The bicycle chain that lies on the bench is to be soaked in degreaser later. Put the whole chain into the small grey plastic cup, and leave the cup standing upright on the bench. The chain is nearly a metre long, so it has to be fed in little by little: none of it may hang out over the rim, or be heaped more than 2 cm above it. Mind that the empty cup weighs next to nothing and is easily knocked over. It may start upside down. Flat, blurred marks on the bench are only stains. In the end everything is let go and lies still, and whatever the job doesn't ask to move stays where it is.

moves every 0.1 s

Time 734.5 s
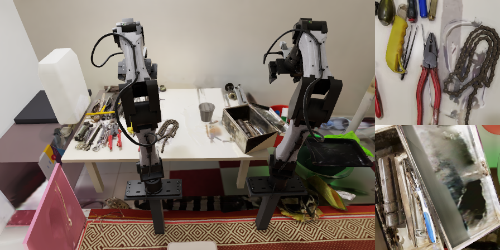C538 R592612458500590543600500502094 L452610454497587550600502502094

L502506510501503501495
L503512519502506503495
L508532529499511503485
L514547536496515503487
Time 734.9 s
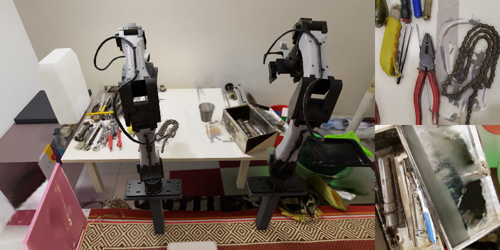C538 R592612458500590543600500502094 L454617458499588547600503496081

L518562540493518503480
L520568543492520503486
L520569542491519503479
L519569542491518503485
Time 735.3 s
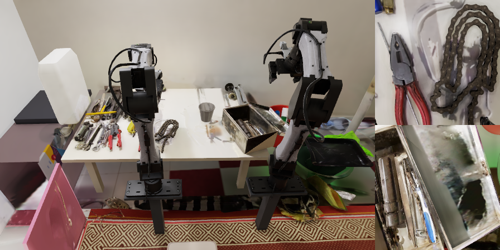C538 R592612458500590543600500502094 L461641468506595532597501477054

L517564536492514503486
L514560530493510503493
L512554520494506503500
L511552514493504503500
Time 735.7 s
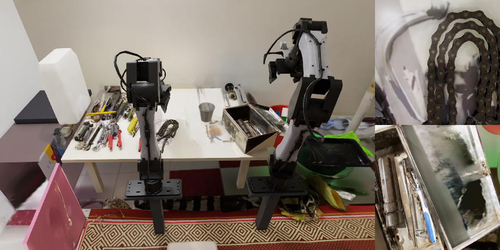C538 R592612458500590543600500502094 L467661475509598520594499467044

L508545507493503503500
L506539503493502503500
L502523501496501503500
L500512500498500503500
